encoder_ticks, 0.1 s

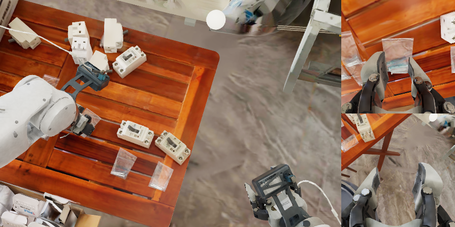R joints -42 -24 -2 -112 -30 11 7, 411 -114 118, 60 60 -53, 71 -71 0, 53. L joints 58 -46 -35 -82 32 7 -61, 447 295 38, 23 -8 -97, -33 -94 0, 31. Camera 157 -1 1104, 33 10 -94, 29 -96 0
1567,1773,2027,769,1708,2171,2126,53,2709,1525,1645,1119,2410,2123,1357,31

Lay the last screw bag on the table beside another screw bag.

1567,1773,2027,769,1708,2171,2126,54,2763,1539,1637,1030,2408,2263,1359,21
